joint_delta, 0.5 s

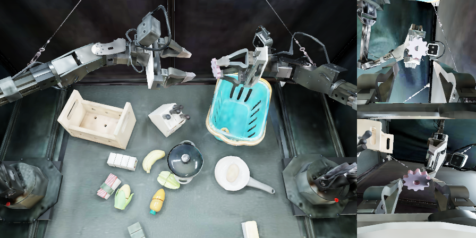R joints -63 -13 39 106 59 -38, 250 -125 324, 12 99 -3, -13 4 99, 52. L joints 35 4 3 -72 30 76, 239 -43 351, 9 -96 -25, 99 10 -3, 62. Camera -160 -5 850, 44 -2 -90, -1 -100 1

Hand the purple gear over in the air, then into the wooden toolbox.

R598482550738404448486 L500500501500500500499
